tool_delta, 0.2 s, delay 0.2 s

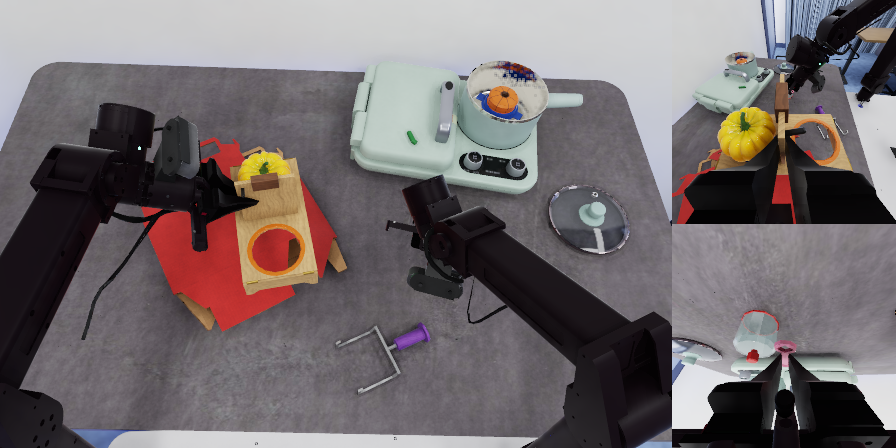R 201 760 401, 17 85 50, -96 4 26, 9. L -104 596 359, 85 51 16, 19 0 -98, 5. Camera 850, 3 88 48, 100 -3 0

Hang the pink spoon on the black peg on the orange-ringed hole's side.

R461481470497507529491 L500500500500500500495
